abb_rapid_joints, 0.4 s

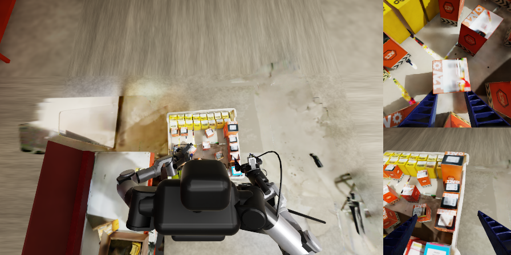R joints 49 -55 3 -133 -18 9 -68, 244 -304 257, 78 24 -57, 28 -96 -3, 103. L joints -24 37 -66 -94 2 34 50, 312 41 76, 47 -44 -77, -68 -73 0, 44. Camera 71 9 1450, 30 1 -95, 0 -100 -1
T_ROB_R: MoveAbsJ [48.7,-55.0,2.8,-132.6,-18.2,9.3,-68.0], vmax, fine, tool0;
T_ROB_R: g_MoveTo 103.4;
T_ROB_L: MoveAbsJ [-23.5,36.8,-66.2,-94.0,2.2,34.0,49.9], vmax, fine, tool0;
T_ROB_L: g_MoveTo 44.5;

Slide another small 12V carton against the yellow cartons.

T_ROB_L: MoveAbsJ [-22.7,34.1,-64.0,-93.3,0.1,36.9,47.8], vmax, fine, tool0;
T_ROB_L: g_MoveTo 33.2;
